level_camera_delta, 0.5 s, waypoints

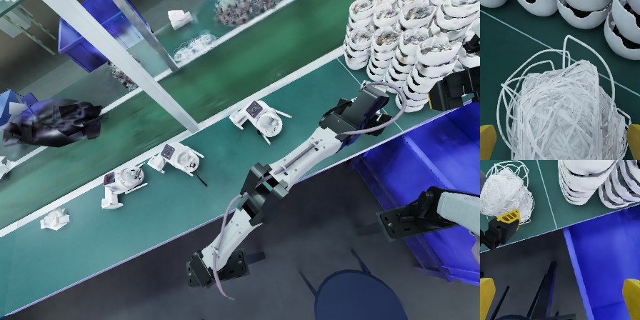R 352 471 291, -3 92 38, 100 0 8, 93. L 215 646 389, 43 66 61, 81 1 -59, 93. Camera 719, -27 89 37, 96 29 0

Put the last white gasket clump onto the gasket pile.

R500500500500500500501 L468422471502500496501
